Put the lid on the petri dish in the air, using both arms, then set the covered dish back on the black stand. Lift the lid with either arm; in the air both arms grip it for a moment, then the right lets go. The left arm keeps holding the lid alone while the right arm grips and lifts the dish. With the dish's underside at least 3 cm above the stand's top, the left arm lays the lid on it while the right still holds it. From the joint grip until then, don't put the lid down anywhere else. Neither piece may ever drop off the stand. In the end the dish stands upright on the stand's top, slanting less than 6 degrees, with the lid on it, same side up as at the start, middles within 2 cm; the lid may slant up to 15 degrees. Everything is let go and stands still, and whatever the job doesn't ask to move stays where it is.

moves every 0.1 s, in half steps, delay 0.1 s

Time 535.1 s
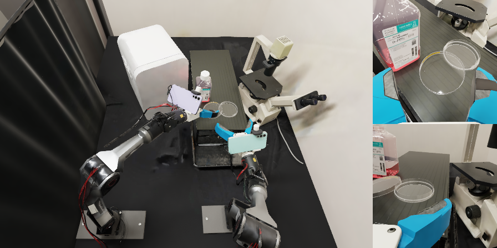C558 R557689375490514599600500510141 L531686393560551562576487437121

L520488498
L514486493
L512486495
L511486493
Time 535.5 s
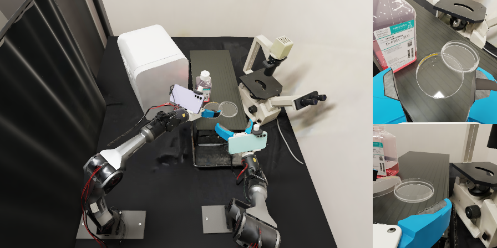C558 R557689375490514599600500510141 L532687394560551562576487437121

L511486493
L509488495
L507492495
L503494497
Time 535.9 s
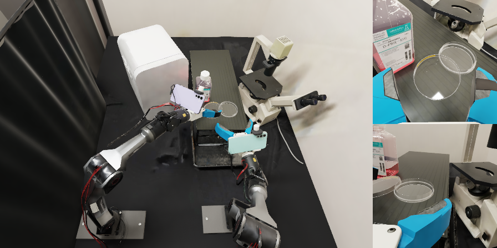C558 R557689375490514599600500510141 L533685393561550561575486436121

hold
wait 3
L512520507501500498500
L527542514505502497500
L527550514505502497500
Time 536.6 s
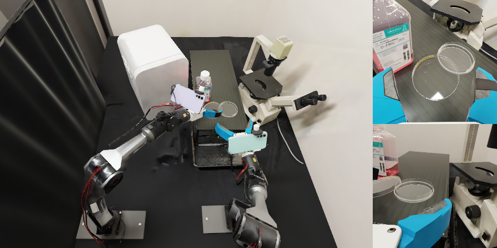C558 R557689375490514599600500510141 L535686394562548562575486435121

L518558512
L508546506
L501530506
L499516504502498501495
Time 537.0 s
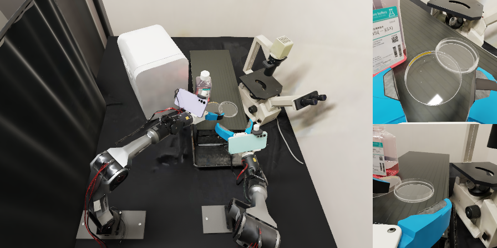C558 R557689375490514599600500510141 L537693394563548561574486434121

L499512504502498501495
L497514503500498500493
L497514503500500500495
L496514505
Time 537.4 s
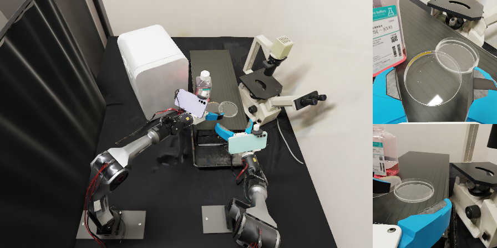C558 R557689375490514599600500510141 L538693394563547561574486434113

L496514505
L495512506
L493510505
L495504503500498500495
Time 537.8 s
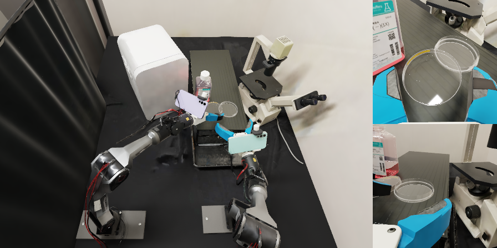C558 R557689375490514599600500510141 L538695394563548561574486434112

L497500503500498500495
L499498502500500500492
L499498502500500500492
L500498500502500501492
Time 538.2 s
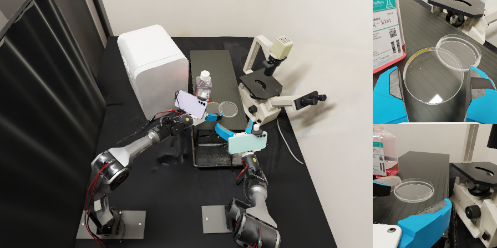C558 R557689375490514599600500510141 L538695394563548561574486434101

L500498500500500500492
L500498500500500500492
L500498500502500501492
L503498500500500500495
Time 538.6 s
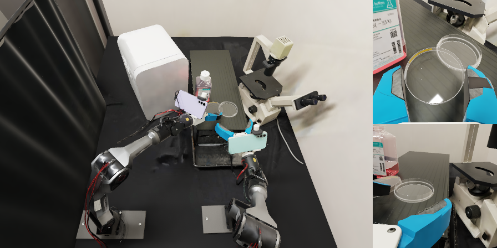C558 R557689375490514599600500510141 L537695394563548562574487435096

L503498500500500500495
L500484500500502503506
L501470498501506506500
L504446485500512513500
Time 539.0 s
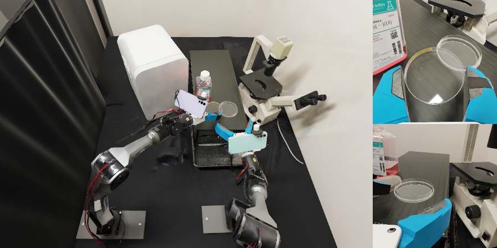C558 R557689375490514599600500510141 L538693394563548561574487434096

L506430474499516520500
L508426460498522527500
L509432448499524530500
L509460448497522526500
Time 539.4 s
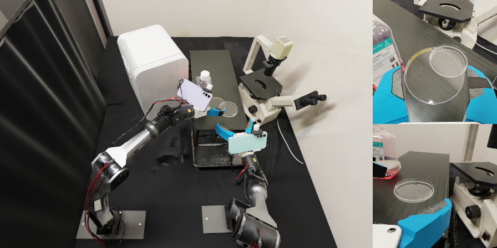C558 R557689375490514599600500510141 L539679391563555555568495427096

L510486451498518522500
L507508467497512516500
L502514481497506510500
L500512490499502507500
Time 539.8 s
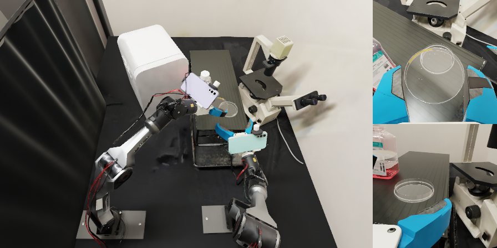C558 R557689375490514599600500510141 L540677386563561549562499422096

L499506494
L502502494
L504502493
L504502493
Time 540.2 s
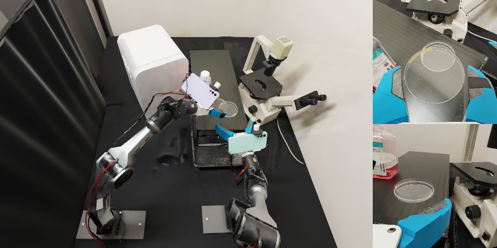C558 R557689375490514599600500510141 L540677385561562549562501421096

L503502497
hold
hold
hold
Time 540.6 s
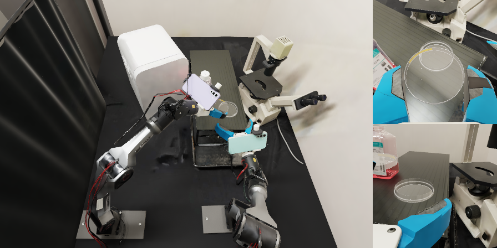C558 R557689375490514599600500510141 L541678385561562549562501421096

R485496503
R471492507
R449484515503496500495
R442476520506492499495
R452474520506494499492
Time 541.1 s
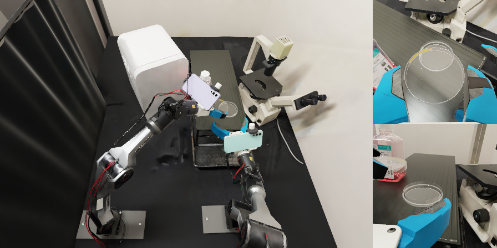C558 R550686376487512598599500513137 L541678385561562549562501421096

R458476522506492499492
R462482523503492500492
R465486523503492500492
R469486519503494500492
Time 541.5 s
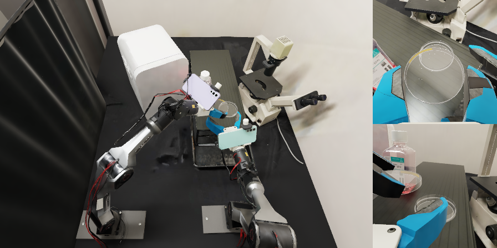C558 R543682380482509598598500518125 L541678385561562549562501421096

R477490515
R484488516501498498493
R492492516500498500494
R495498519
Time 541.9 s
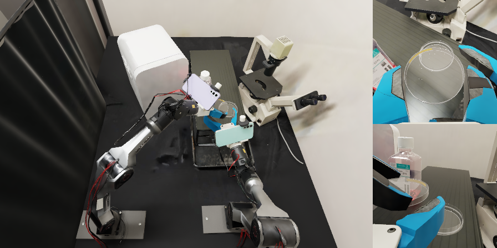C558 R540679382480506598598500520115 L541678385561562549562501421096

R495502519
R492500516
R493500515498500499495
R493504512498500499495
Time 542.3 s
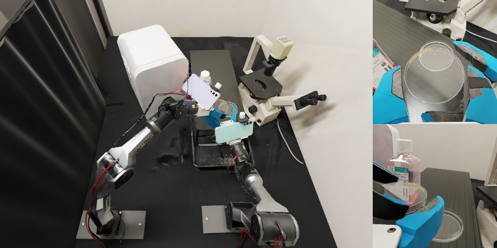C558 R540678385480506598598500520113 L541678385561562549562501421096

R496508507
R498508506
R497504503498500499495
R497504503498500499495
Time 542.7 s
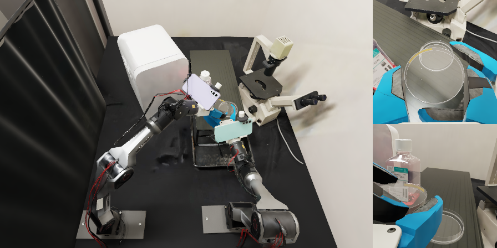C558 R540679386480507598598500520108 L541678385561562549562501421096

R496502502498500499492
R496502502498500499492
R499504502497500500492
R500504500497500500492
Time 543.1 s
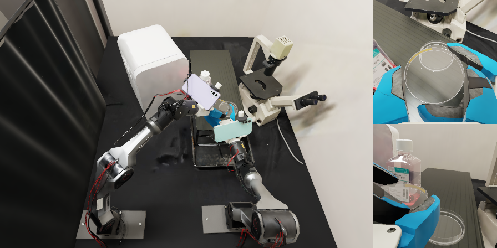C558 R539678386480507598598499520097 L541678385561562549562501421096

R502504501497500500492
R500504500498500499492
R500504500500500500495
R500504500500500500506
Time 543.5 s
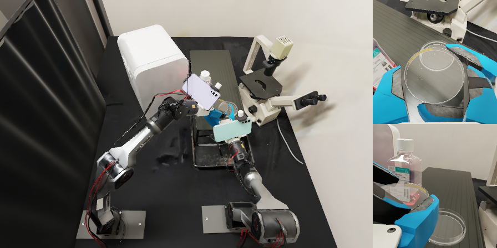C558 R539679386480507598598500520096 L540678385561562549562501421096

hold
hold
hold
hold
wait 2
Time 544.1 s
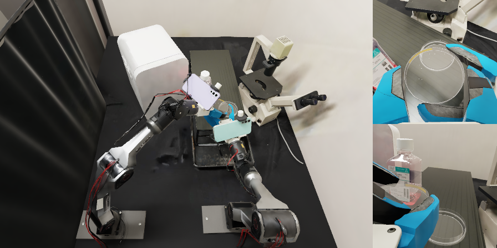C558 R539679386480507598598500520096 L540678385561562549562501421096

hold
R501500498500500500516
R501500498500500500516
R501500498500500500509
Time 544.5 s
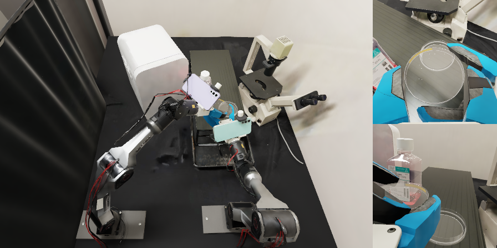C558 R539679386480508598598500520107 L540678385561562549562502421096

hold
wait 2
R500522500500500500509
R500548500500500500509
R507554504501500498509
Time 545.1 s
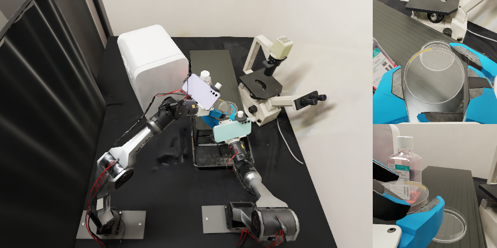C558 R538683386479509597598500521119 L540678385561562549562502421096

R518546507501500498505
R541522516503506500500
R550506521500510500500
R542498519500508500500
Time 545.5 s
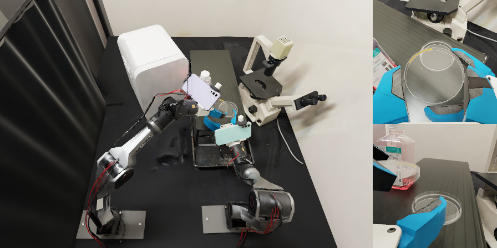C558 R544690388483510598598499517124 L540678385561562549562502421096

R537494521500508500500
R533496520498508499500
R530498517497508500500
R527500514497506500500
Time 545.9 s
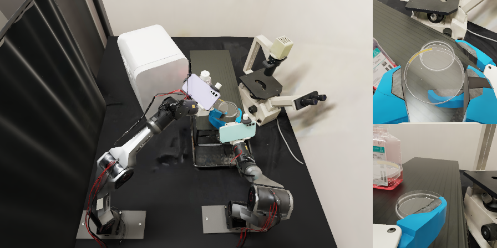C558 R550690390487510599599499513124 L540678385561562549562501421096

R525500513497506500500
R521500512
R517500511
R517500511
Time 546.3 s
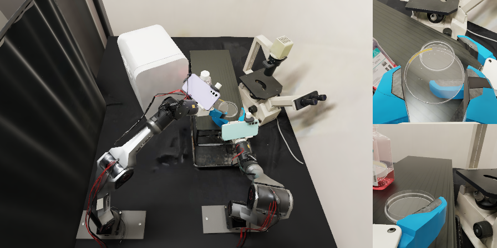C558 R554690392491511599600499510124 L540678385561562549562501421096

R515498510
R511494509
R505492507
R501492506
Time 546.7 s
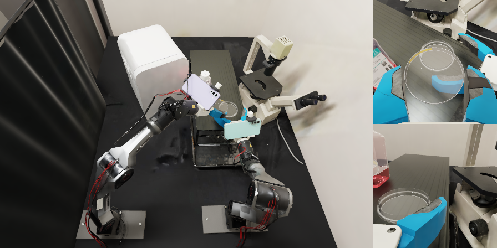C558 R556691392491512599600499510124 L540678385561562549562501421096

R498492506
R499492504
R499490504
R499492504
R499494502
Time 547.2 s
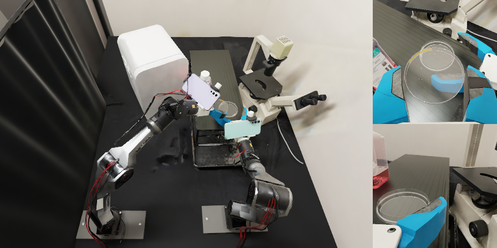C558 R556690393490512599600499510124 L540678385561562549562501421096

hold
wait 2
R499512517500500500495
R496526533500500500495
R497532532500502500493
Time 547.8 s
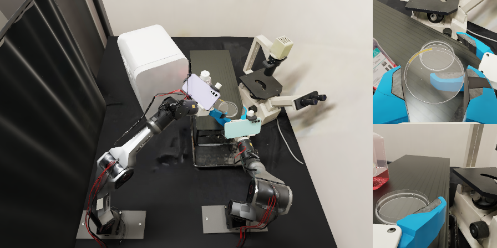C558 R557692395490512599600500510120 L540678385561562549562501421096

R498532522501502498495
R497522510501500498493
R496512505503500500495
R497512500
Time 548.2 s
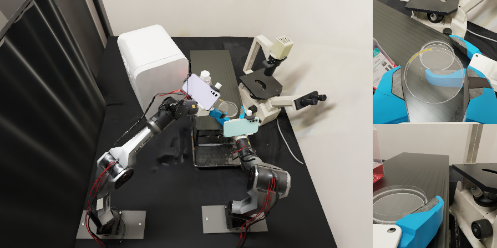C558 R556695398491510599600501509111 L540678385561562549562501421096

R498512499
R497514497497500497495
R497514497497500497495
R497514497497500497492
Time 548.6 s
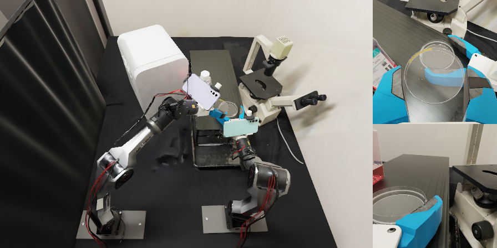C558 R556695398491509599600501509107 L540678385561562549562501421096

R498514496496500499492
R498514496496500499492
R500514497496500499492
R501512496496500499492
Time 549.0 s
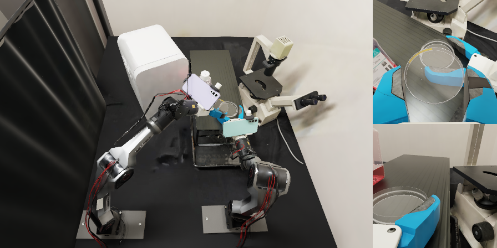C558 R556695398490509599600500510099 L540678385561562549562501421096

R501512496496500499495
R500512497496500499506
R497494495
R494478492
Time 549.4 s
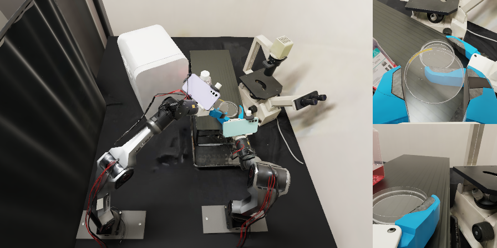C558 R556695398491510599600500509099 L540678385561562549562501421096

R478470482499500502500
R462464474503496503500
R446458465510494503500
R442452463513492503500
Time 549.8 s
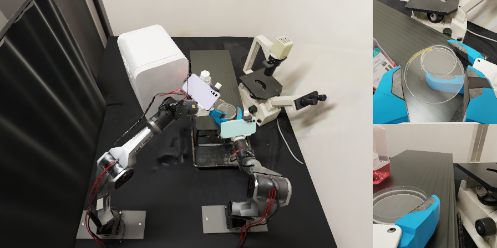C558 R552695394490514598599499511099 L540678385561562549562501421096

R452450470516494503500
R461446478516496503500
R468444482515498504500
R473442486515498504500
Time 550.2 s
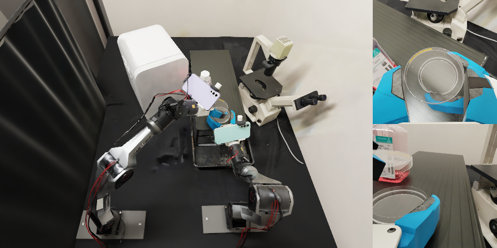C558 R543693388486512598599499515099 L540678385561562549562501421096

R480448489515498504500
R484446492512500505500
R485438493512500505500
R491438498512500505500
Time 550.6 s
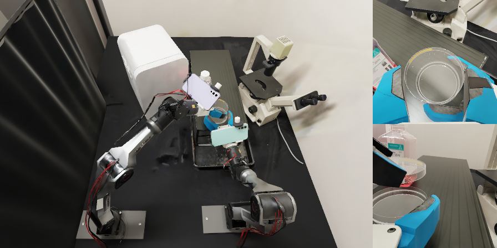C558 R540690385485511598599499516099 L540678385561562549562501421096

R497442503510500503500
R499446507512500505500
R498448509512500505500
R496450507513500503500
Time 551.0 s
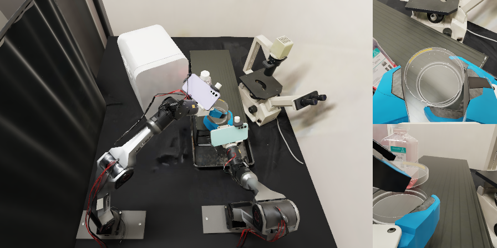C558 R540689385485512598599499515099 L540678385561562549562501421096

R496450507513500503500
R498448509515500504500
R498448509515500504500
R499456507512500505500
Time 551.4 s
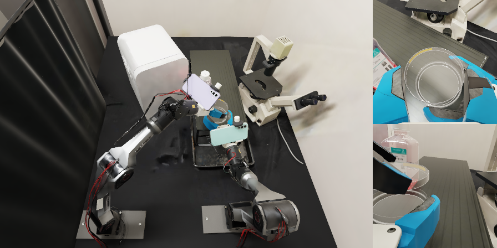C558 R539687385485510598599498515099 L540678385561562549562501421096

R499466504510500503500
R499480502506500502500
R500492500
hold
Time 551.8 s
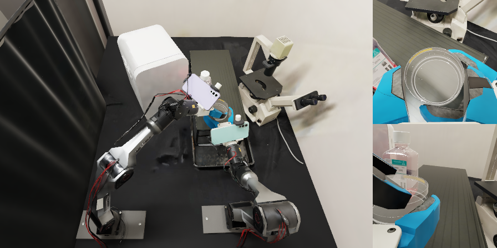C558 R539683386485506599599499515099 L540678385561562549562501421096

hold
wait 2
L502506494
L505512491
L505512494
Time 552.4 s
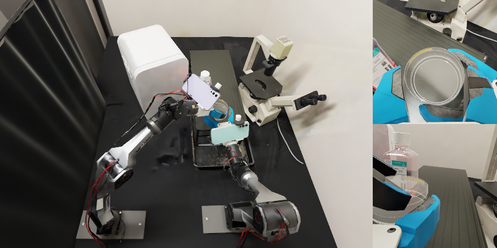C558 R539683386485506599599499515099 L541678385561562549562501421096

L504516495
L502518501
L502518501
L502524501
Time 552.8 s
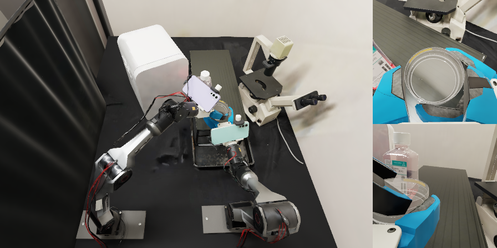C558 R539683386485506599599499515099 L541679384562561549562501421096

L500528500
L500526500
L500520500
L500514500
